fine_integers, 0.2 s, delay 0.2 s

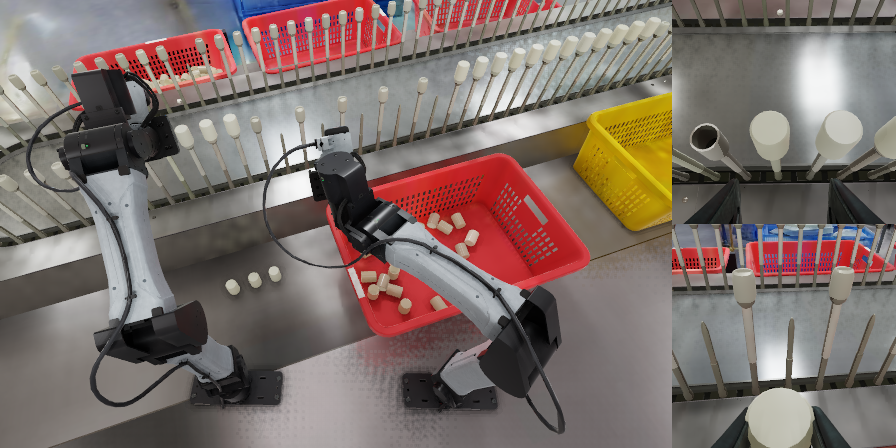R 382 27 337, 94 22 -27, 23 -97 4, 27. L 376 357 398, 74 26 -63, 33 -94 0, 43. Camera -116 -4 874, 54 3 -84, 2 -100 -2
38187,2673,33714,-23932,-3197,-18286,2690,37553,35706,39766,-26710,-4562,-12793,4338

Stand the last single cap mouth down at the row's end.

34408,6190,31380,-23982,-2895,-18198,2258,37556,35703,39757,-26711,-4558,-12791,4373
